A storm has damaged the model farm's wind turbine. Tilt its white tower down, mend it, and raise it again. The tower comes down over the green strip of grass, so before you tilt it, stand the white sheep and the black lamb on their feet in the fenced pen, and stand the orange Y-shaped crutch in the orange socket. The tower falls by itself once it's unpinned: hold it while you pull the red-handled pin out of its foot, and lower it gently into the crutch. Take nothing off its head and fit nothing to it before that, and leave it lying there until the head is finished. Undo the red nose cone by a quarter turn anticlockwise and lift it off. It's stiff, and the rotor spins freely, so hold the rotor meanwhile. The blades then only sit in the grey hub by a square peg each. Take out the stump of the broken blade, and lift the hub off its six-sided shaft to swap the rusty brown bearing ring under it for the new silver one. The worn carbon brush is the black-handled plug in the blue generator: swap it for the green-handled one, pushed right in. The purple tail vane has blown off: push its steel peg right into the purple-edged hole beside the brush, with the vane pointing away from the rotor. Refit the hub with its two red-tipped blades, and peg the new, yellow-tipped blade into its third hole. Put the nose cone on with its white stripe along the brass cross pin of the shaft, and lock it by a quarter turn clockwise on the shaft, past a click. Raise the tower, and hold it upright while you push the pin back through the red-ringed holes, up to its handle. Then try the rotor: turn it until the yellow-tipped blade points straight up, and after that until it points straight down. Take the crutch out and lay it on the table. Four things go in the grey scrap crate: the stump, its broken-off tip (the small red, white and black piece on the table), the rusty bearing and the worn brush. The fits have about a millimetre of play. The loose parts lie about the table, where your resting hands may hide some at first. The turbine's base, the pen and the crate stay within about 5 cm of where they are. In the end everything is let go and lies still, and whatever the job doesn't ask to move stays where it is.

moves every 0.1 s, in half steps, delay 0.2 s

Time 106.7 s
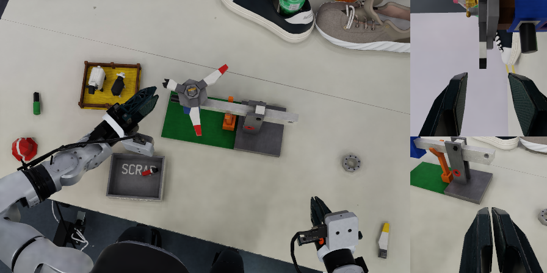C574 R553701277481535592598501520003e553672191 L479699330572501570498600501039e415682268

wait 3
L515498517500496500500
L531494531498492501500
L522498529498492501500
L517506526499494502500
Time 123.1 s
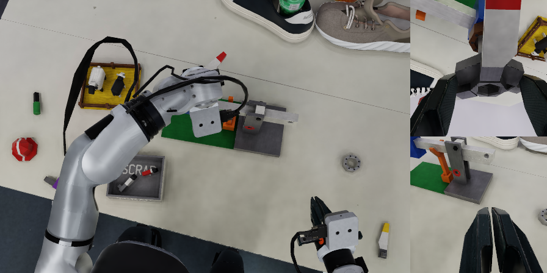C574 R553701277481535592598501520003e553672191 L496693330488591540403498475056e465648282

hold
Re495530495
hold
hold
hold
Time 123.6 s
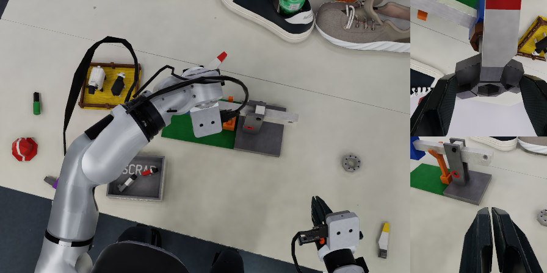C574 R554701277482534592598501519003e553673191 L496692330488591540403498475056e466648282

R501494502
R501494502
hold
hold
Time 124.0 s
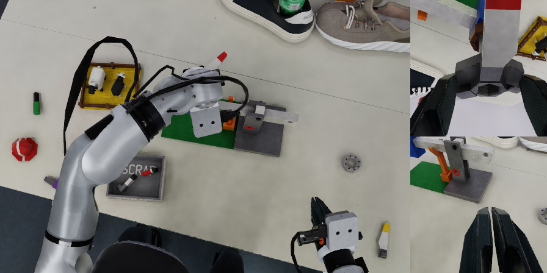C574 R553701277481536592598501519003e552675191 L496692330488591540403498475056e466648282

hold
hold
hold
R478486518502492501540 L485502500
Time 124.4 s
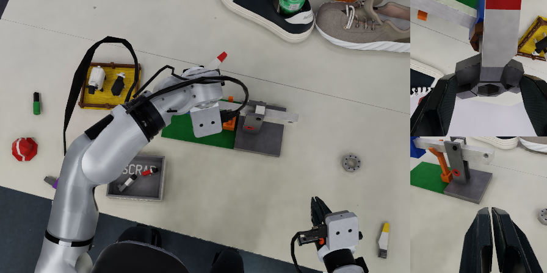C574 R553701277481536592598501520003e552675191 L496692330488591540403498475056e465648282

R458474536502484501540 L470502498500504500490
R451472540501482502540 L466504497
R447486541497486505530 L469506494501506502490
R444494544497490505517 L468506496502506501490
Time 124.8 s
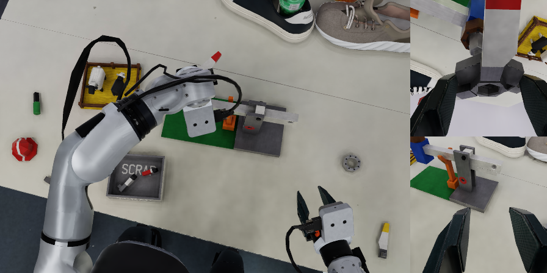C574 R549697281476534591596498526042e555674194 L493692329489591539403499475056e462646283

R444498544497492505506 L466504497502506501490
R444504544497494505500 L465504495502508501490
R443506549495494505500 L464506495501508502490
R446512546495494505500 L462504496501508502490
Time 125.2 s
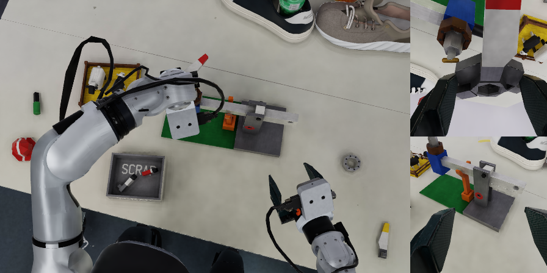C574 R539694289468533589594497535065e559671204 L486693329490591539403499477056e454644282

R453524540491498506500 L448506493501512504490e455486487
R456538537487498506500 L435506491501514504490e441486483
R453542540484496502500 L423512490499514504490
R476534525487498497500 L450514491499512504490
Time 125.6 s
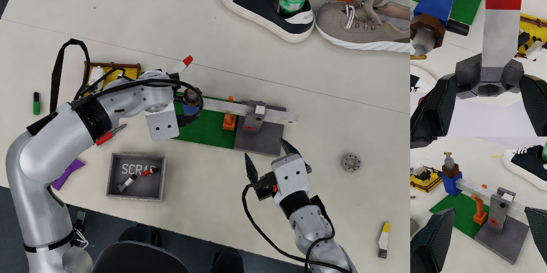C574 R527690299462528588591497541065e562670217 L477692328492591540402500480056e446642281

R476528527490498494500 L454510490499512504490
R470518535495498495500 L444508490501514502490
R457510547499494496500 L425508491501514502490
R474516534497498495500 L446508492499514504490
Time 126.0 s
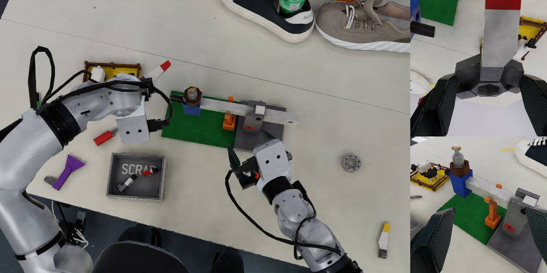C574 R520694305458532585590501544065e562678227 L466693327494591540401500484056e436641278

R473516536497498495500 L448508491500514506490
R465514540499496496500 L440508491499514504490
R457510547501492496500 L427508491501514504490
R473512536501496496500 L444508492499512504490
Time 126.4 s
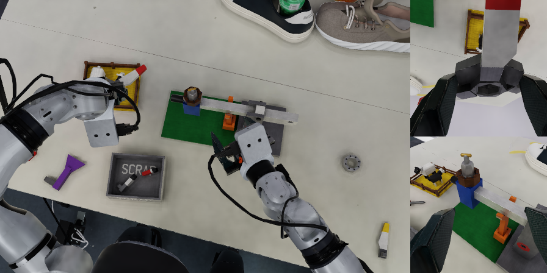C574 R512696311455533583588501547065e559683237 L454694325496591540401500489056e427643273

R477514531501494496500 L455506494499512504490
R480514526501494496500 L460506496499512504490
R480510526501492498500 L460506496499510504490
R483506521503494497500 L470504496499508504490
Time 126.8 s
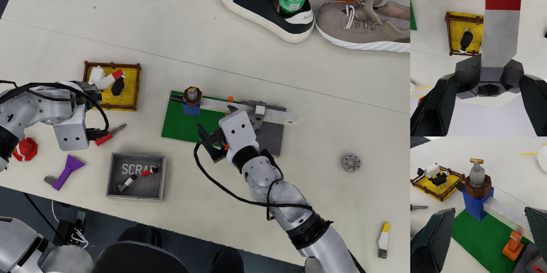C574 R506699317452534581586501551065e554685244 L443694324498591541400500494056e420645269

R486502518503494497500 L476504496499506504490
R488498516504494499500 L481504497499506502490
R489498513504496499500 L483504498499506502490
R489496513 L485502500501506502490
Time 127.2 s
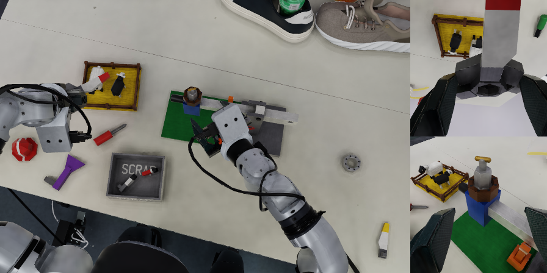C574 R503701320449535579584501554065e552687248 L437695323498591541400500496056e418647267

R489494511505496497500 L487502499501506502490
R489494511504494499500 L487500499501506502490
R491494511504496499500 L494500500501506502490
R494492508
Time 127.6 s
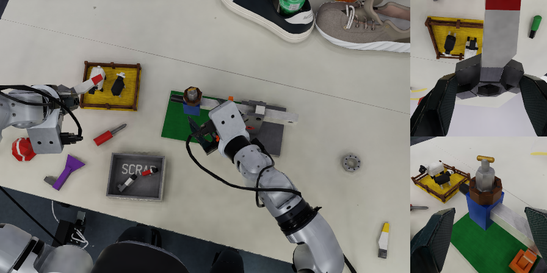C574 R501702322447535578583501556065e551687249 L433695323499592540400500498056e416648266

R495490505
R495488505 L505498503
R497488505 L505500503
R497488503
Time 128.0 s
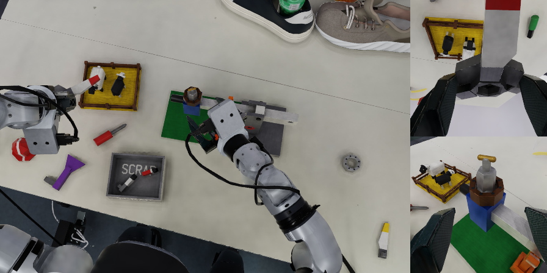C574 R501703322447535577582501557065e550687250 L432695323499591541400500499056e416648265

R497492503
R499494502
R498496501
hold
